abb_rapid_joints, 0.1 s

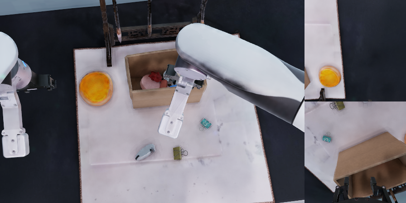R joints 99 15 -108 -69 -1 -13 69, 526 -39 170, 21 2 -98, 35 93 9, 46. L joints -107 50 113 -82 24 -50 -56, 513 297 198, 22 0 -97, -5 100 -1, 44. Camera 170 48 999, 35 -1 -94, -4 -100 0
T_ROB_R: MoveAbsJ [98.7,15.4,-107.5,-68.9,-1.2,-13.5,69.4], vmax, fine, tool0;
T_ROB_R: g_MoveTo 45.6;
T_ROB_L: MoveAbsJ [-107.2,49.6,113.3,-82.3,24.1,-49.8,-56.1], vmax, fine, tool0;
T_ROB_L: g_MoveTo 43.9;

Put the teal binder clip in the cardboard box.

T_ROB_R: MoveAbsJ [101.5,19.6,-110.9,-74.7,2.9,-9.3,69.3], vmax, fine, tool0;
T_ROB_R: g_MoveTo 46.2;
T_ROB_L: g_MoveTo 43.7;
